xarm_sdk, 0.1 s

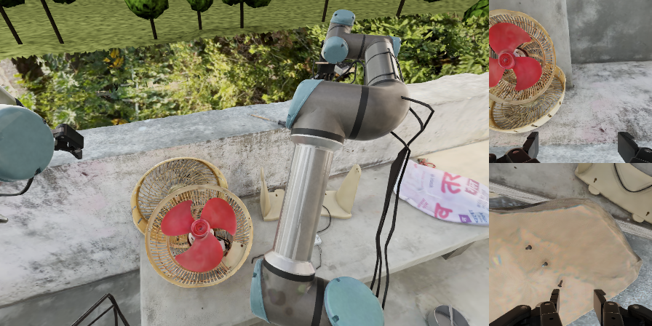R 800 -553 486, 28 -3 -96, -33 93 -13, 42. L 374 307 600, 44 0 -90, -1 100 0, 88. Camera -121 -1 937, 74 -17 -65, -23 -97 0
right.set_servo_cartesian([800.3, -553.2, 486.3, -172.4, 14.2, -158.4])
right.set_gripper_position(411)
left.set_servo_cartesian([374.2, 306.7, 600.1, -179.7, 26.0, -179.0])
left.set_gripper_position(850)

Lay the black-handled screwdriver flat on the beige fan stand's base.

right.set_servo_cartesian([799.9, -552.9, 491.9, -172.2, 14.3, -158.3])
right.set_gripper_position(408)
